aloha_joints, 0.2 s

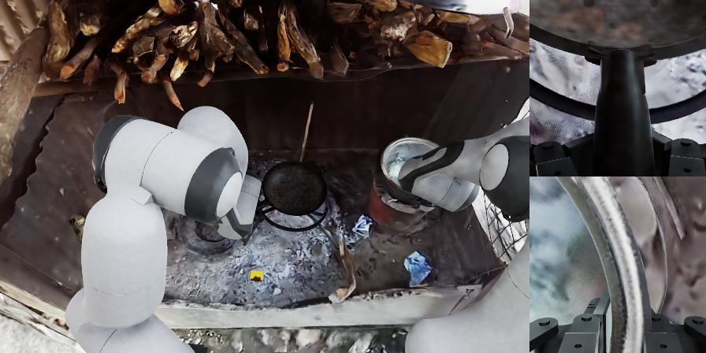R joints -13 20 3 -135 15 172 16, 566 -420 225, 29 0 -96, -96 -6 -29, 9. L joints -32 22 11 -136 -103 159 83, 486 126 186, 29 -43 -86, -79 -61 3, 0. Camera -123 55 1099, 64 5 -76, 8 -100 0
[-0.552, 0.379, 0.188, -2.382, -1.796, 2.777, 1.451, 0.00, -0.232, 0.357, 0.049, -2.355, 0.261, 2.994, 0.280, 0.11]

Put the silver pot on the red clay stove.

[-0.549, 0.377, 0.190, -2.383, -1.794, 2.775, 1.451, 0.00, -0.232, 0.357, 0.049, -2.356, 0.261, 2.994, 0.280, 0.00]
